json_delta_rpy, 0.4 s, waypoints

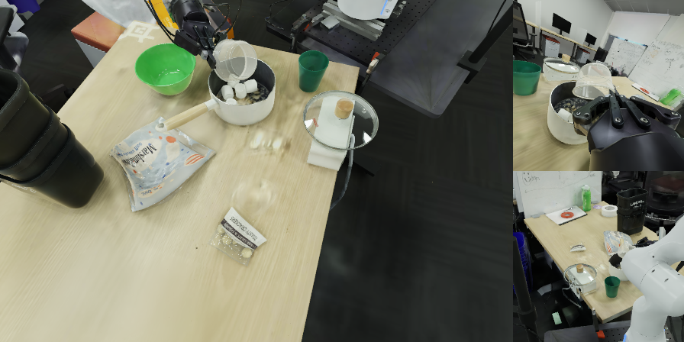R 540 -98 137, 41 90 -14, 86 -33 39, 5. Camera 867 304 577, -35 -30 -88, -64 77 -1

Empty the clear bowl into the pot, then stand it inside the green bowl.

{"arm": {"position": {"x": -14.0, "y": 4.3, "z": 14.7}, "rotation": {"roll": -22.1, "pitch": -7.2, "yaw": 7.5}, "grip": 0.00}}
